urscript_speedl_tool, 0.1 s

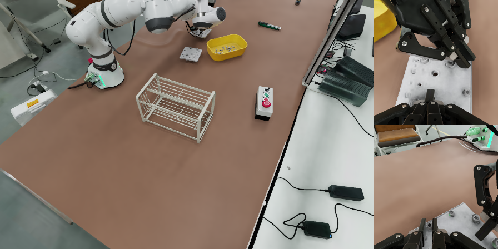R 42 814 1401, -40 62 67, 86 0 51, 13. L 114 819 1442, -20 84 -50, -93 0 37, 0. Camera 869, -1 81 59, 100 1 0

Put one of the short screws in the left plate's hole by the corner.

speedl(in_tool([-0.025, 0.028, -0.167, -0.05, -0.53, -0.16]), a=5) # right
rq_move(214) # right
speedl(in_tool([0.000, 0.000, 0.000, 0.00, 0.00, 0.00]), a=5) # left
rq_move(255) # left
